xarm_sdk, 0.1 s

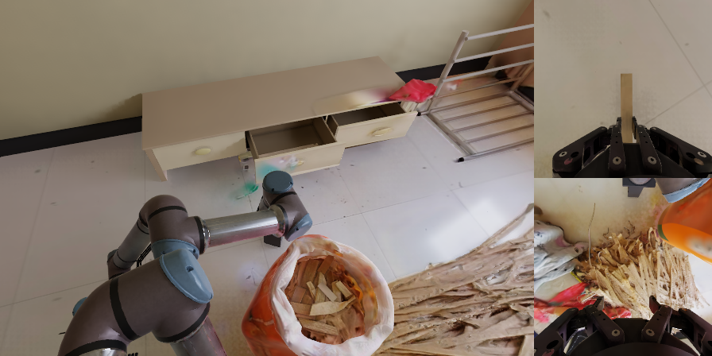R 381 -444 731, 49 1 -87, -3 100 -1, 88. L -489 -199 75, 0 1 -100, 0 100 1, 23. Camera 139 -183 1349, -18 56 -81, 95 30 0
right.set_servo_cartesian([380.9, -444.1, 731.4, -179.2, 29.6, -177.7])
right.set_gripper_position(849)
left.set_servo_cartesian([-489.0, -199.3, 74.7, 179.7, 0.0, -179.9])
left.set_gripper_position(221)

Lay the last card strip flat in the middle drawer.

right.set_gripper_position(850)
left.set_servo_cartesian([-497.1, -142.1, 125.4, 179.7, 0.0, -176.4])
left.set_gripper_position(0)
